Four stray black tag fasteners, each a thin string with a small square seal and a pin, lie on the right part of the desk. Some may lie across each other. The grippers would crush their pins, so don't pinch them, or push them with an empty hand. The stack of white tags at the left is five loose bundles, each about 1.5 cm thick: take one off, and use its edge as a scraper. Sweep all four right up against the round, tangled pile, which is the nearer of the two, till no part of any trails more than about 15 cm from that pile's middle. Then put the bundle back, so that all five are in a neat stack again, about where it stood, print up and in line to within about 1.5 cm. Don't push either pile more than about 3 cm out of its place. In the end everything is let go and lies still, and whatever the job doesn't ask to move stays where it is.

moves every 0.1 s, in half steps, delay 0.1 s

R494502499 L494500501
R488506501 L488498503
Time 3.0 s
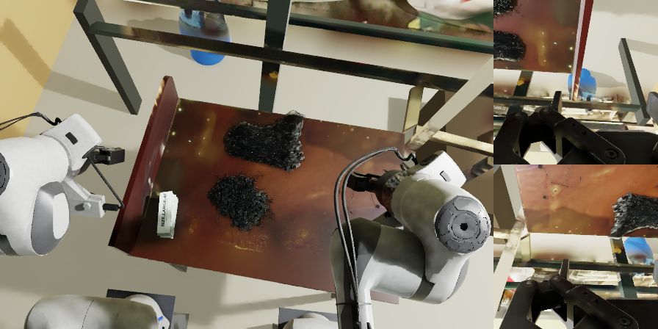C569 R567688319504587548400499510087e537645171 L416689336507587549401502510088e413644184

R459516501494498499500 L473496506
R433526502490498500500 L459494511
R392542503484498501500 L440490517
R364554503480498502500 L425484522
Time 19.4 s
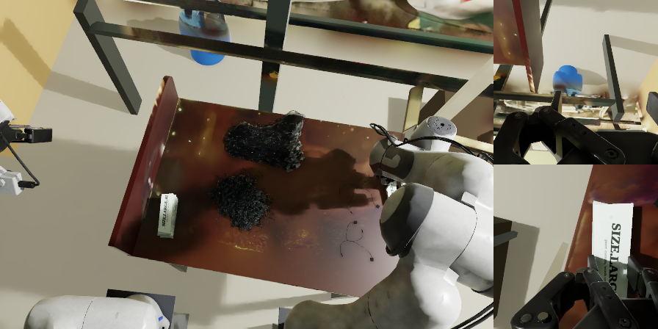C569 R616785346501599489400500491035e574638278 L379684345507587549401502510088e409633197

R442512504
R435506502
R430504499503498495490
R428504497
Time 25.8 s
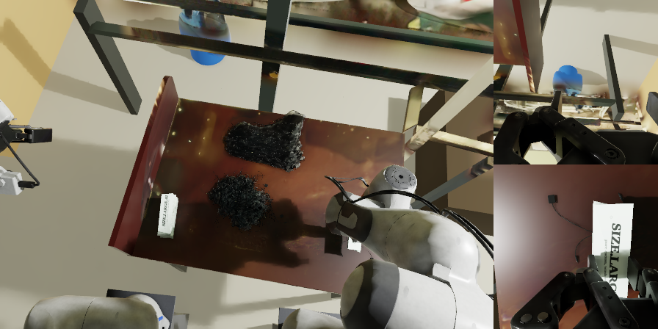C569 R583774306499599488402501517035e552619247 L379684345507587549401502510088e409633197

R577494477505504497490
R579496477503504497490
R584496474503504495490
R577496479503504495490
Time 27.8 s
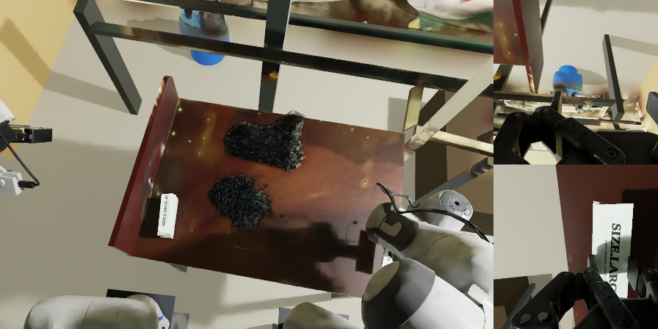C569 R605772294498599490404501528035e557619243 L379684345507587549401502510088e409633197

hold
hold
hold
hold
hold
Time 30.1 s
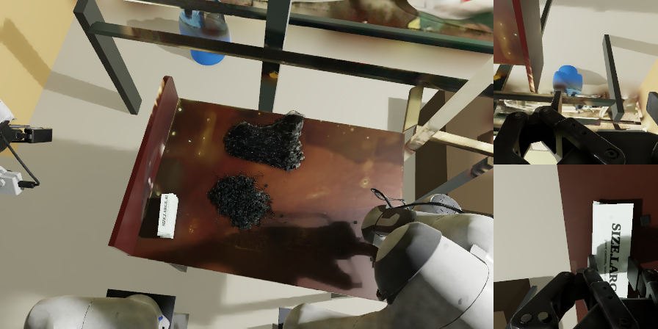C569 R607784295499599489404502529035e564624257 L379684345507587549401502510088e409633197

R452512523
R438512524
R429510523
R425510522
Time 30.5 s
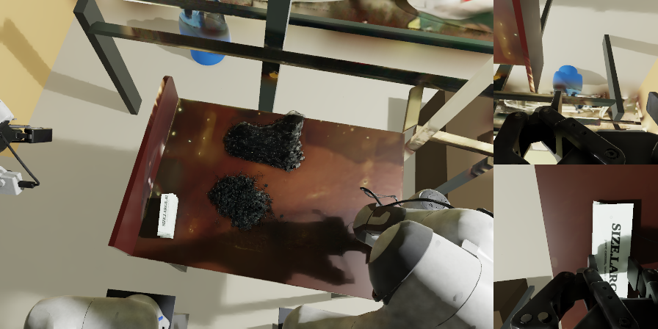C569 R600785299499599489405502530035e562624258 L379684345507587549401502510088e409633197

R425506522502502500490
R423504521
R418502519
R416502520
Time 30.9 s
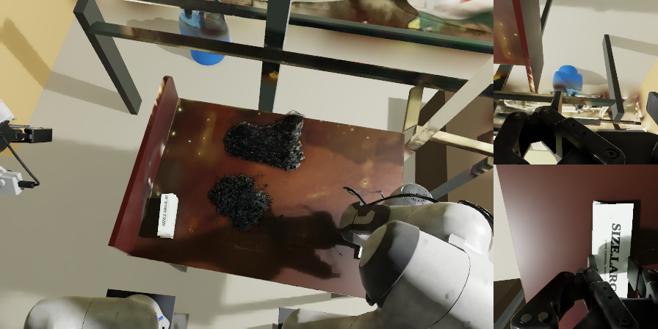C569 R591785302499599489405502531035e559624259 L379684345507587549401502510088e409633197

R416502518
R416502518502504500490
R418500518
R418502518
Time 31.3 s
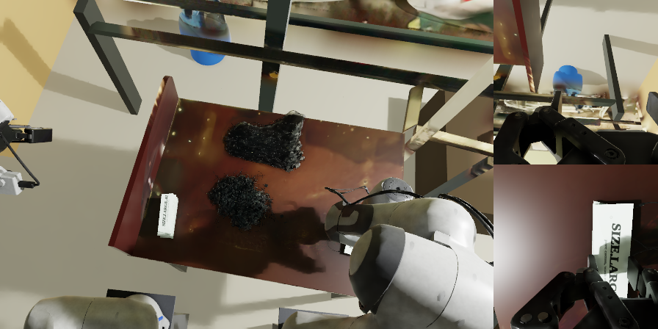C569 R580785306499599489405503531035e556623259 L379684345507587549401502510088e409633197

R418500518
R418500518
R417500516
R417502516
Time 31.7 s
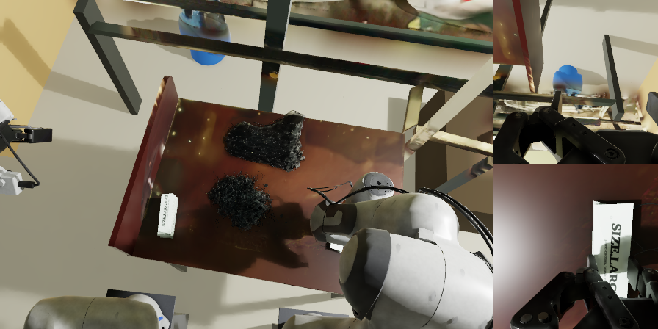C569 R569785309499599489405503532035e553623260 L379684345507587549401502510088e409633197

R419502515
R419502515500504500490
R421502515
R422502517
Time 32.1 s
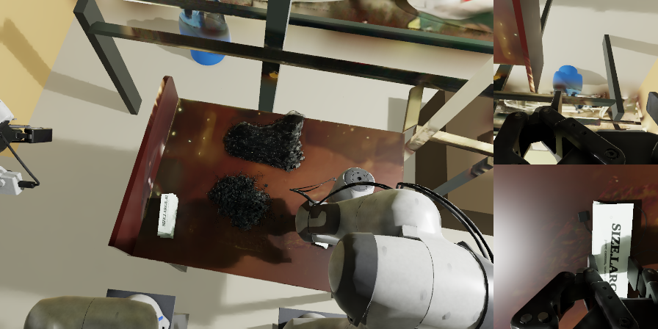C569 R559785312499599489405503532035e549623260 L379684345507587549401502510088e409633197

R424504518
R425506520
R425508520
R425510520
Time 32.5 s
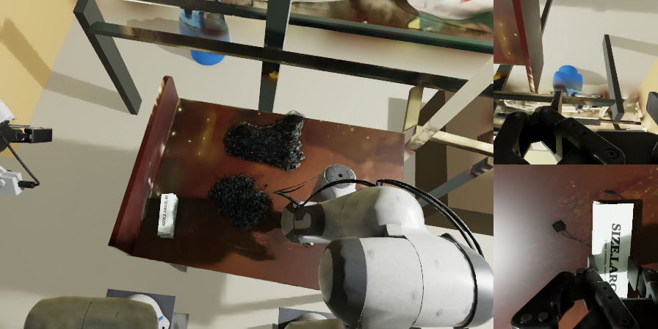C569 R548785315500600490406503533035e546623261 L379684345507587549401502510088e409633197

R425512520
R425514520
R423514521496504501490
R422514519
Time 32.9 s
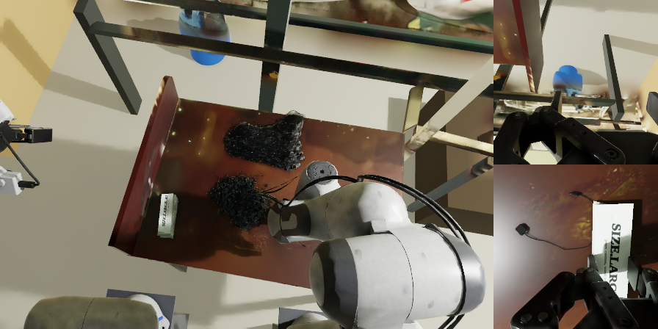C569 R538785318500600491406502533035e543624263 L379684345507587549401502510088e409633197

R422512519
R426512516
R429514513
R440514509
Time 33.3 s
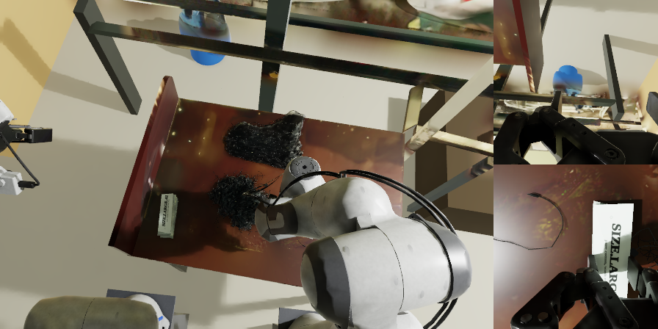C569 R528785321499600492406502534035e541625265 L379684345507587549401502510088e409633197

R448514507
R462514502
R469514500
R481488496
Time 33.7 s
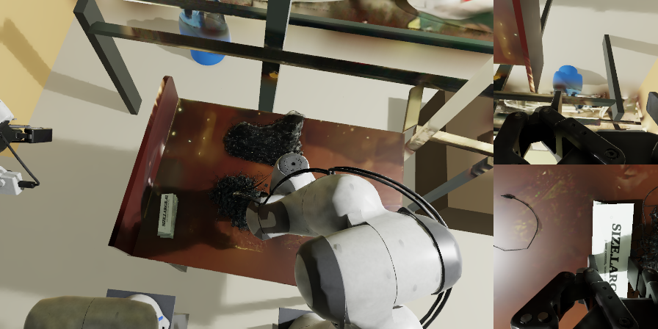C569 R523786323499600492406502534035e539625266 L379684345507587549401502510088e409633197

R486464493
R476428495496496501490
R465396497498492500490
R431386502498482500490
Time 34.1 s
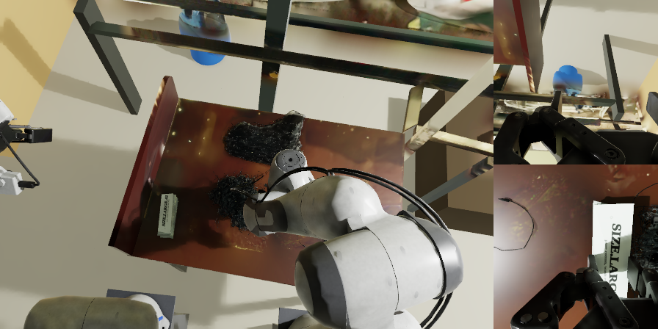C569 R521780323499600490406502535035e539624261 L379684345507587549401502510088e409633197

R403388506498476500490
R379400509498472500490
R370412511498470500490
R368422514496470499490
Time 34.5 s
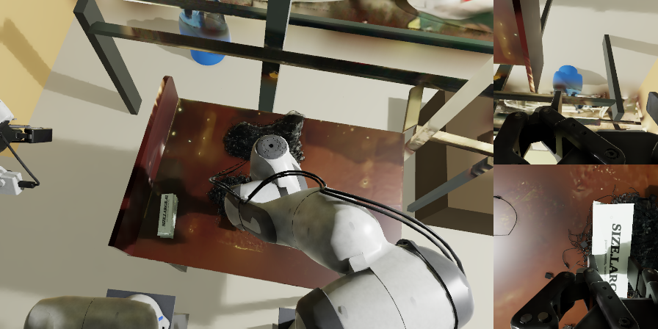C569 R505764326500600492403502523035e537620251 L379684345507587549401502510088e409633197

R368426516496472499490
R379432518496474499490
R387438518496478499490
R415456516495482497490
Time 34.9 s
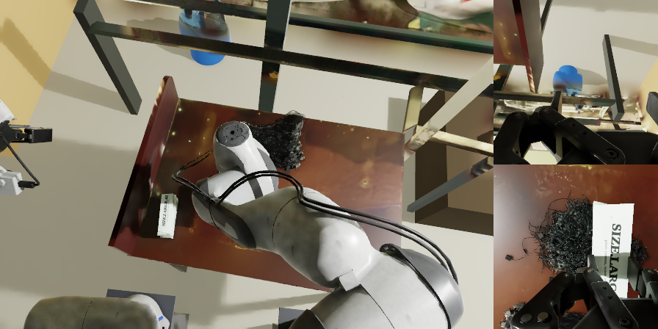C569 R486752328501600492400501508035e535620249 L379684345507587549401502510088e409633197

R439474513495488497490
R467492509495494497490
R485508507495496495490
R497516505495498495490
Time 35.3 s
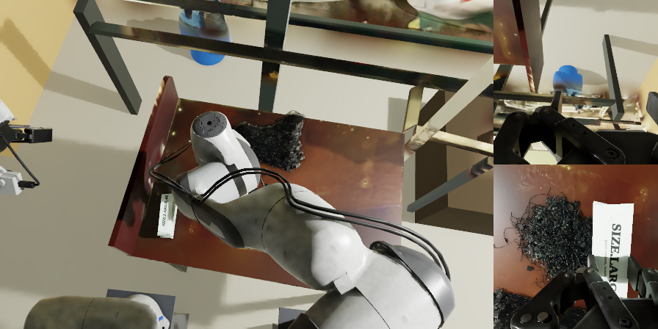C569 R479748329500600492400501504035e533620249 L379684345507587549401502510088e409633197

R498516502495498495490
R500500500500500500490
R500500500
hold
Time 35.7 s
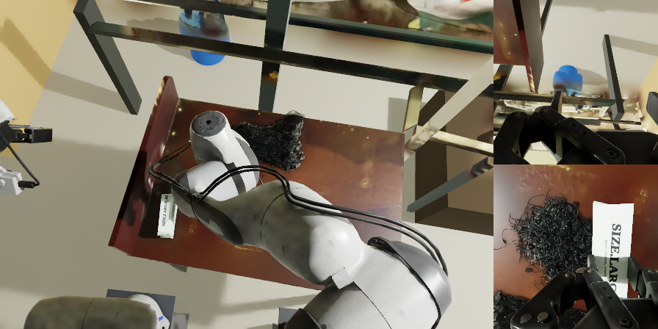C569 R479749329500600491400501504035e533621250 L379684345507587549401502510088e409633197

hold
hold
hold
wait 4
R510502498
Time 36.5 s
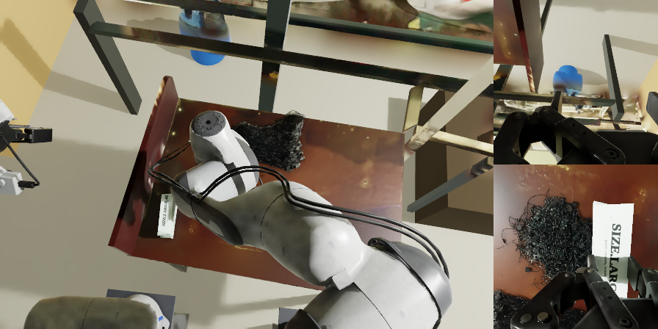C569 R478749329500600491400501504035e533621250 L379684345507587549401502510088e409633197

R517504494500502500490
R546512484500506500490
R572518472500510500490
R610524458500516500490
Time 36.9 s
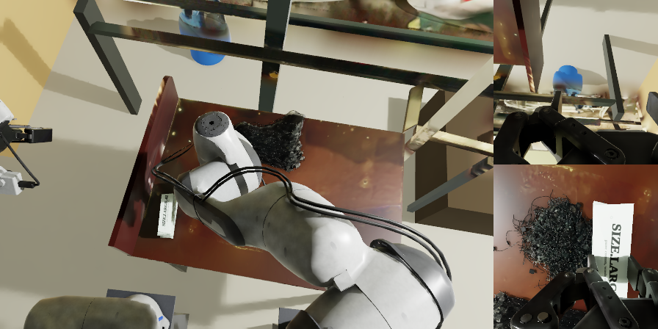C569 R483750328501600490400501507035e534620248 L379684345507587549401502510088e409633197

R638528448500518500490
R659530442502520502490
R667530438502520502490
R666530434502520502490
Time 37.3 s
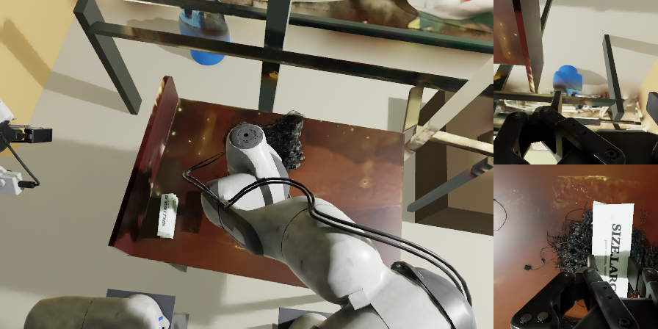C569 R504755321501599489402503518035e538619241 L379684345507587549401502510088e409633197

R664528432502520502490
R660528433502520502490
R660528435502520502490
R658530438504520501490
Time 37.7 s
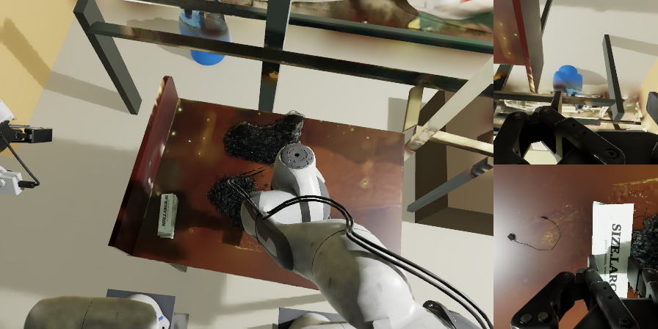C569 R529760312499599488405503531035e541618232 L379684345507587549401502510088e409633197

R661530439504518501490
R659530440504518499490
R657530442502516500490
R641534450502516500490
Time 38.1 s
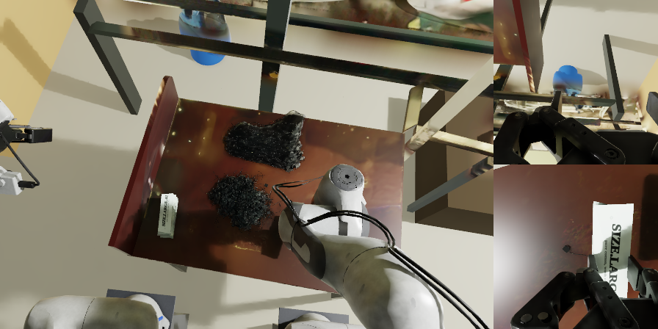C569 R553765302498599489410503543035e543618228 L379684345507587549401502510088e409633197

R624538457502514500490
R593556468502508500490
R571574477
R544582486
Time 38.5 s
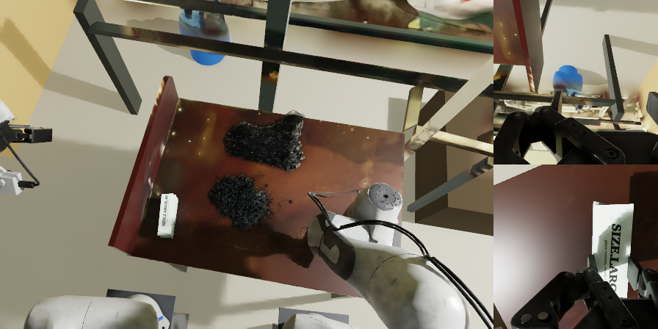C569 R568771297497600492414502551035e546618231 L379684345507587549401502510088e409633197

R527586492496494499490
R518572496494494499490
R515560501496494501490
R515546505
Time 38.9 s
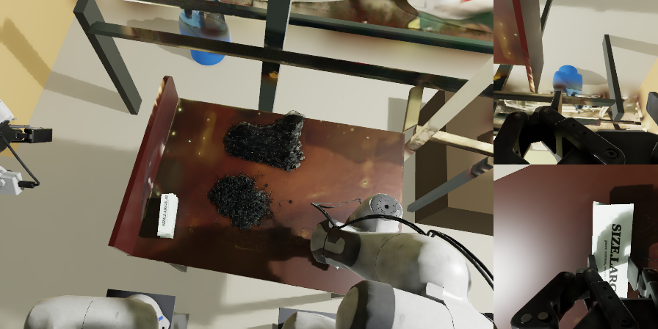C569 R570781295497600491414502550035e550619243 L379684345507587549401502510088e409633197

R516538509
R514528507
R514520507
R513514505
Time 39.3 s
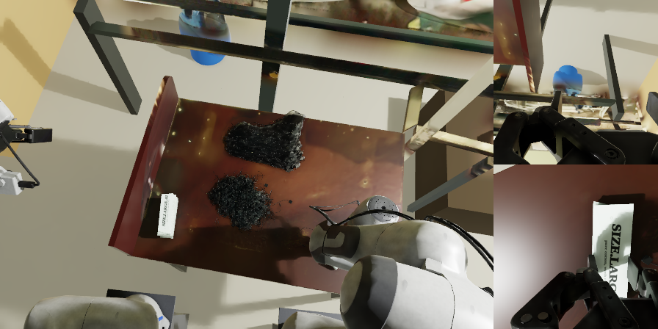C569 R570784295497600491413502550035e552620250 L379684345507587549401502510088e409633197

R513510505
R513508505
R513508505
R509506506
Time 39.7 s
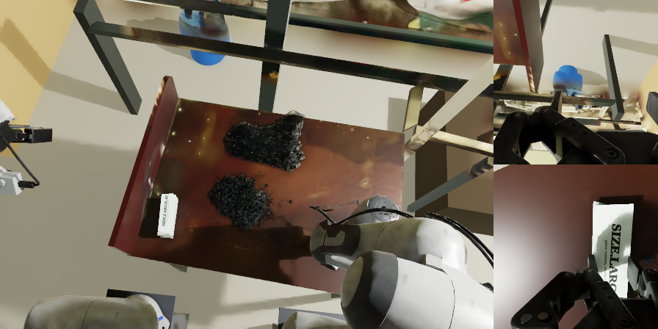C569 R571785295497600491413502549035e553620251 L379684345507587549401502510088e409633197

R505506503
R500504502
hold
hold
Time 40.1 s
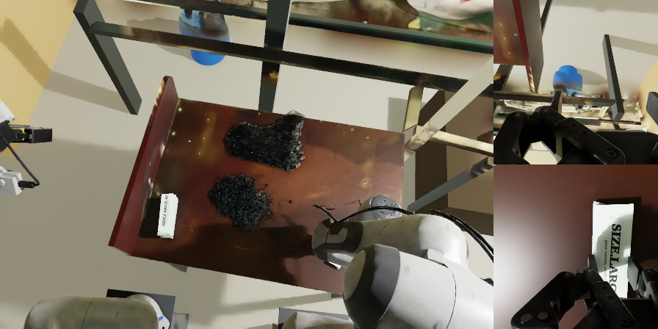C569 R572786296497599490413502549035e553621253 L379684345507587549401502510088e409633197

hold
hold
hold
hold
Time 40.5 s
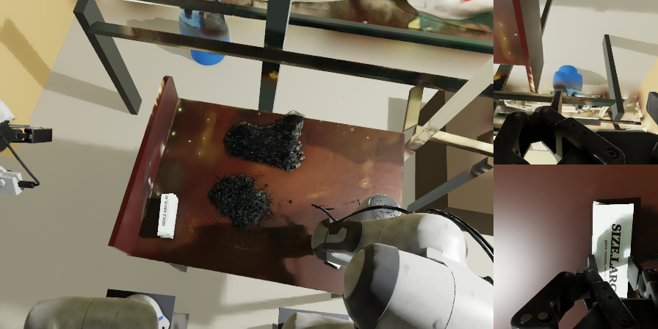C569 R572786296497599490412502548035e553621253 L379684345507587549401502510088e409633197

hold
R500502500
R496504501
R493506504
R482508510
R475508516
R460510523
R449508529
R442510535
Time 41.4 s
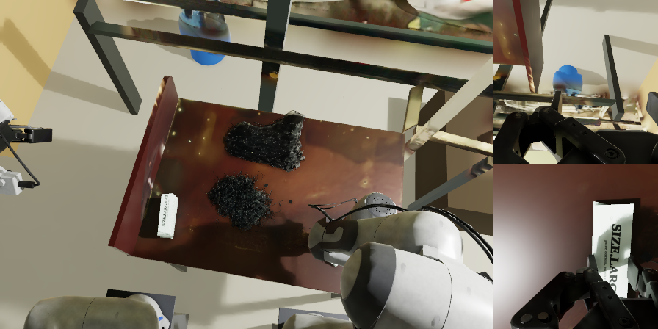C569 R568786298497600491412502547035e552621254 L379684345507587549401502510088e409633197

R438510536
R438512536
R440514533496502501490
R440512533
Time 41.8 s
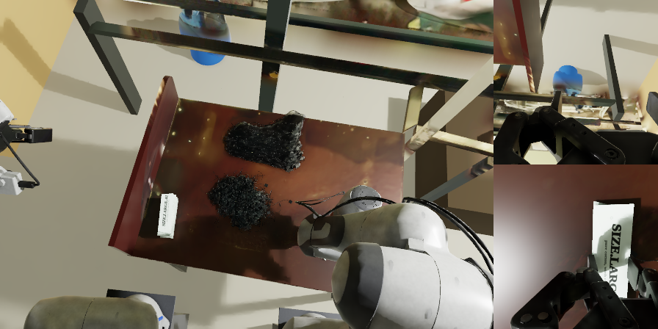C569 R561786304498600492412502547036e550622257 L379684345507587549401502510088e409633197

R439512531
R437512530494502501490
R436514528494502501490
R436514526492502502490
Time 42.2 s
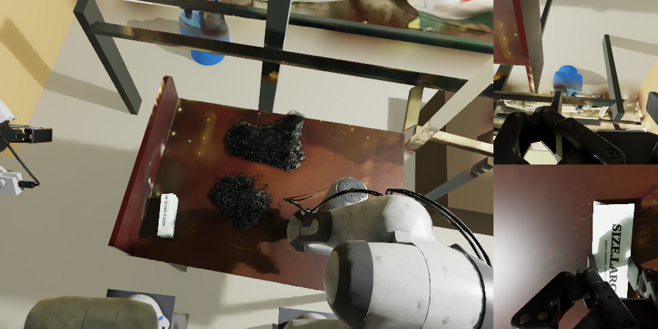C569 R553786309498600493411501546036e548622259 L379684345507587549401502510088e409633197

R436516524492502502490
R435510522492502502490
R433510522490502502490
R433512520490502500490
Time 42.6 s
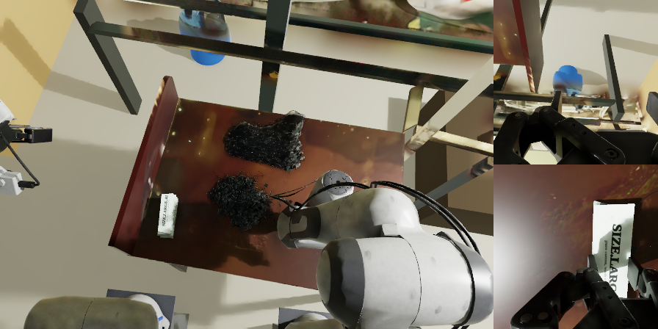C569 R546786314498600494410501545036e546623262 L379684345507587549401502510088e409633197

R433512522490502500490
R435512522492500500490
R435508522492500502490
R437510522492498500490
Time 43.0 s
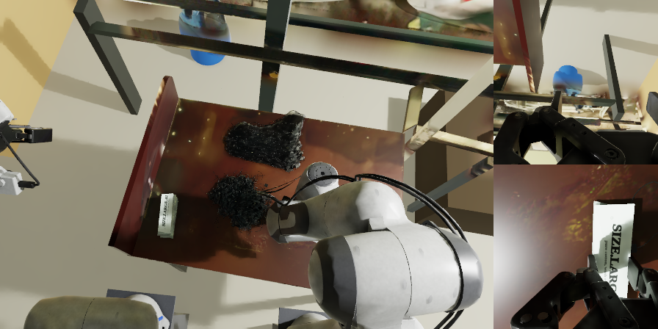C569 R537786319498600493410501543036e543624264 L379684345507587549401502510088e409633197

R437512522492498500490
R437512522492496500490
R439514519492496500490
R446514514492496500490
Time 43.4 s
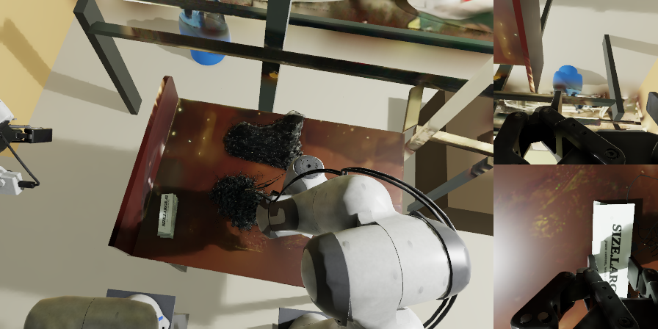C569 R529786324498600493409501541036e541626267 L379684345507587549401502510088e409633197

R453516510492496500490
R464516504492496500490
R473516498491498498490
R484490491491498498490
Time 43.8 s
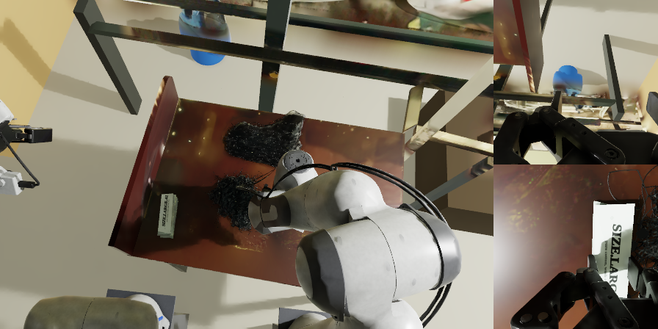C569 R525786327498600494408500538036e540626268 L379684345507587549401502510088e409633197

R491462488491500498490
R481422488491496498490
R467388491494494499490
R429376495496486499490
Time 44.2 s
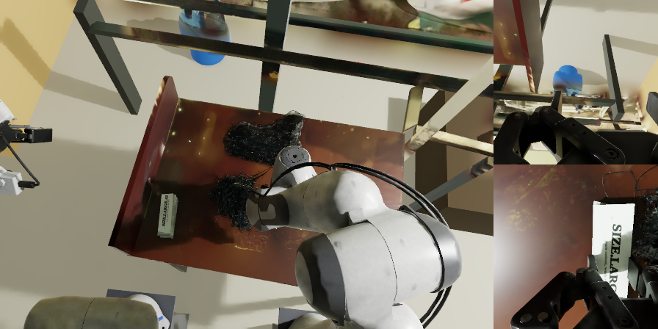C569 R523781327499600491407502537036e539625264 L379684345507587549401502510088e409633197

R397380495496478499490
R374394492496472499490
R361408493496470499490
R362416497496470499490
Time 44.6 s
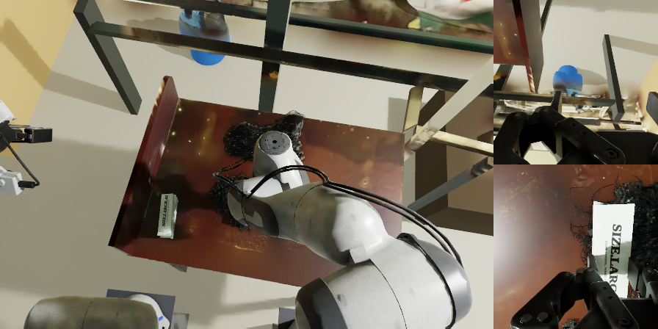C569 R507765328500600492403502524036e537621253 L379684345507587549401502510088e409633197

R363418501494472499490
R374424502494476499490
R384428502494478499490
R412446500493484497490
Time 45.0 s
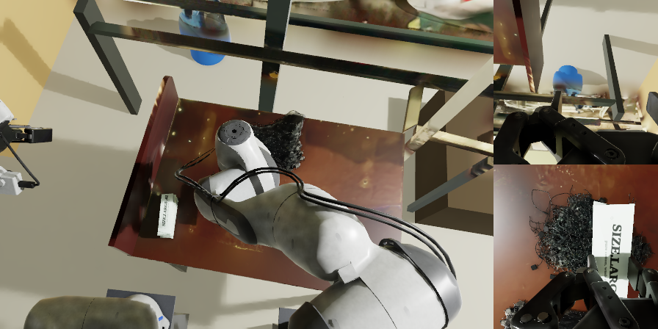C569 R487754330501600493400501508036e534620250 L379684345507587549401502510088e409633197

R436462497493488497490
R464482495493494497490
R483498496493498497490
R492506493493500497490
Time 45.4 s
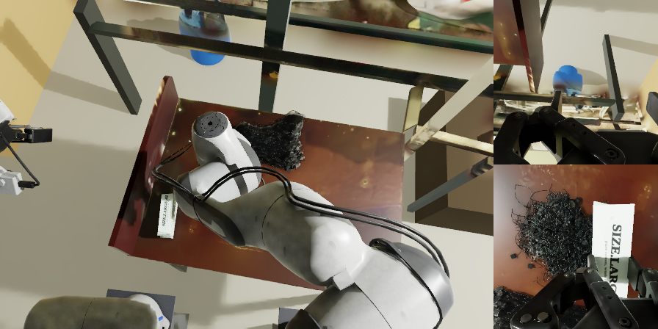C569 R479749330501600493400501503036e533621250 L379684345507587549401502510088e409633197

R496510493493500495490
R500500500500500500490
R500500500
hold
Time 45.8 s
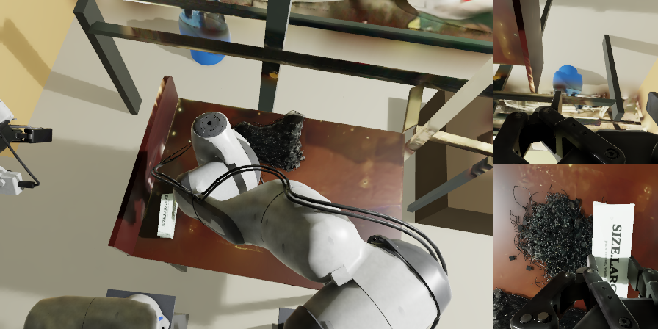C569 R479750330501600492400501503036e533621251 L379684345507587549401502510088e409633197

hold
hold
hold
hold
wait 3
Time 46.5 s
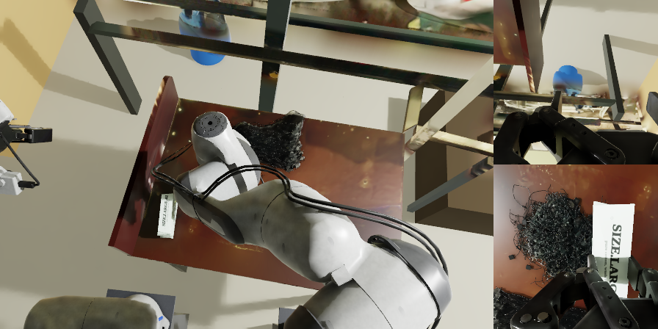C569 R479750330501600492400501503036e533621251 L379684345507587549401502510088e409633197

R511504494500504500490
R524508487500508500490
R555522470498520498490
R582532452498530498490
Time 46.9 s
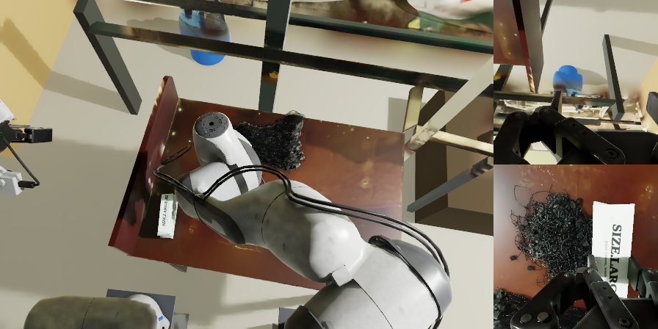C569 R482751330501600492400501505036e534620250 L379684345507587549401502510088e409633197

R614546433498542500490
R636552420500550500490
R653556410500556500490
R656556407500558498490
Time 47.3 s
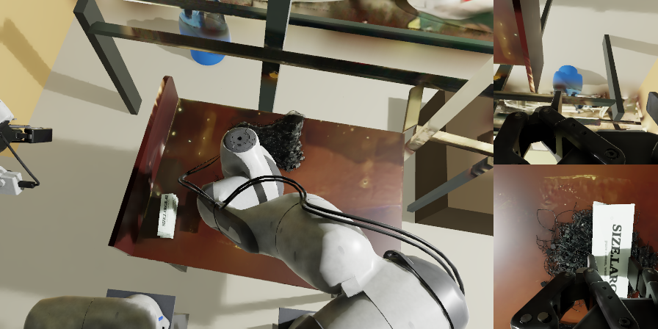C569 R499760320499599490403502526036e536619245 L379684345507587549401502510088e409633197

R647552411500558500490
R636550418502556500490
R610554432502546500490
R588560444502538500490
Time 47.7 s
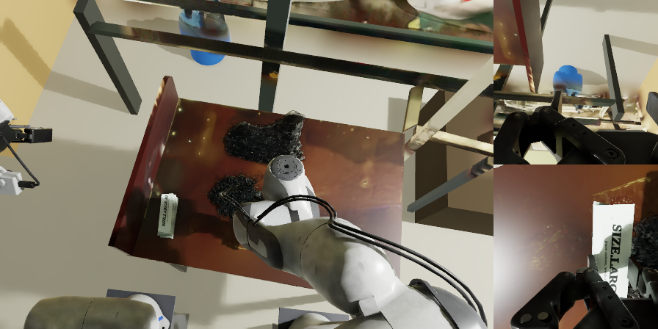C569 R521769308498599489413503550036e539618239 L379684345507587549401502510088e409633197

R555568462500526500490
R532576477500516502490
R512570491498510502490
R503564497496506501490
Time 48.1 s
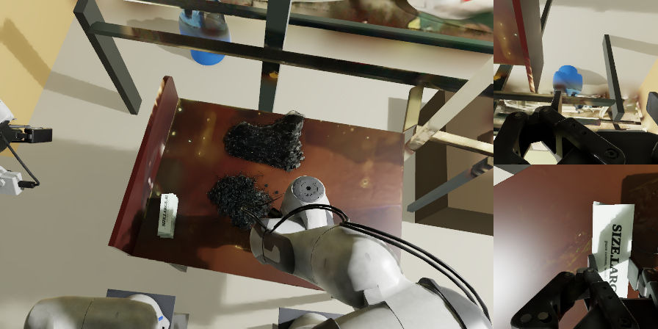C569 R528777303497600492418502557036e540619243 L379684345507587549401502510088e409633197

R500554500496506501490
R501544504496504501490
R502532508
R502520510
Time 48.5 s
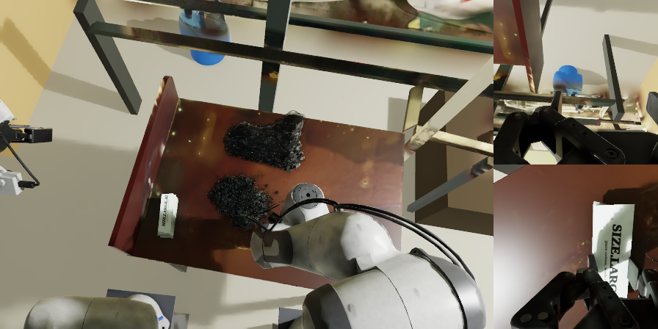C569 R528783302497600491418502557036e540620251 L379684345507587549401502510088e409633197

R502514510
R502508510
R502508508
R504506507
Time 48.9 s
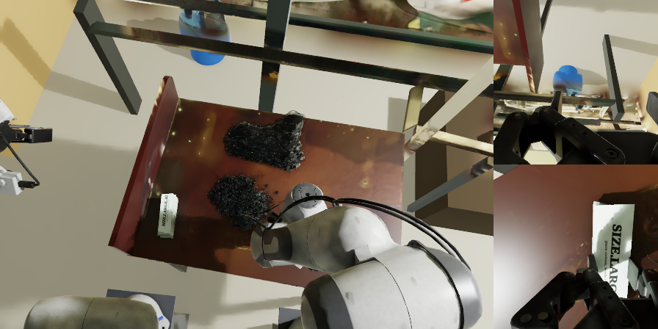C569 R528784303496600491418502558036e540621254 L379684345507587549401502510088e409633197

R501506506
R501506504
R498504500
R496502499
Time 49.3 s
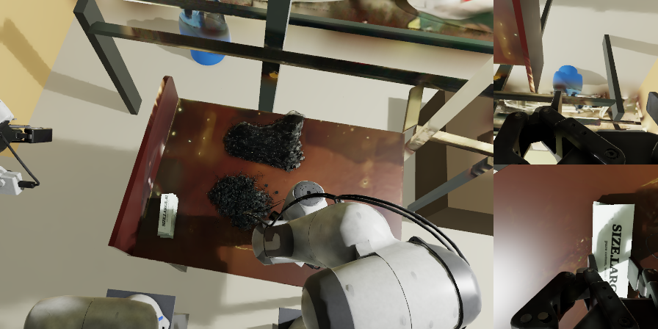C569 R529785304496599490419503558036e540621255 L379684345507587549401502510088e409633197

R495500497
R498498498
hold
hold
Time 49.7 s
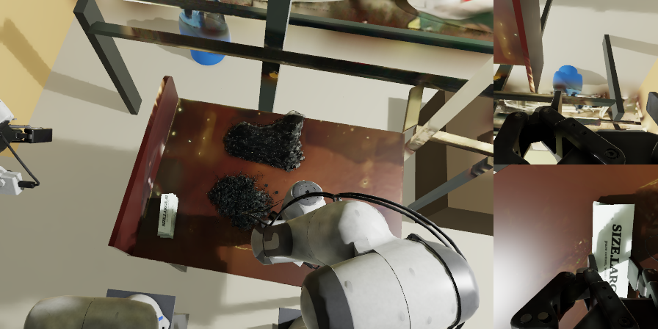C569 R528785304497599490419503558036e540621256 L379684345507587549401502510088e409633197

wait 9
R500500498
R498502500
R494506501
R487508507
R480510512
R470512521
R463514526500498500490
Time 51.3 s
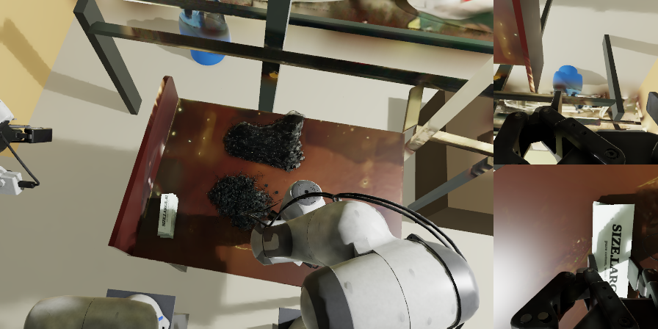C569 R527785305497600491419503558036e540622256 L379684345507587549401502510088e409633197

R457516528
R453520528
R453522528
R453522528496502501490
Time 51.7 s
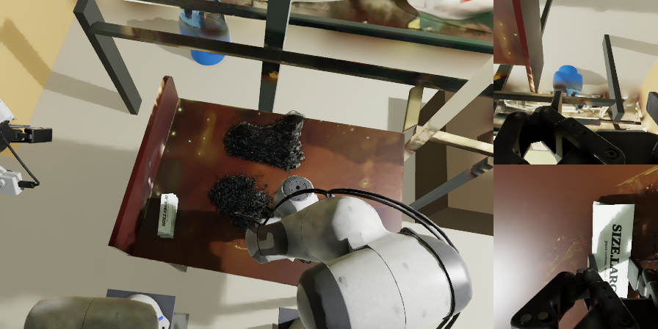C569 R522785309497600492418502557036e539622259 L379684345507587549401502510088e409633197

R458522525496504501490
R462522522496504501490
R470522514494504501490
R475522509494504501490
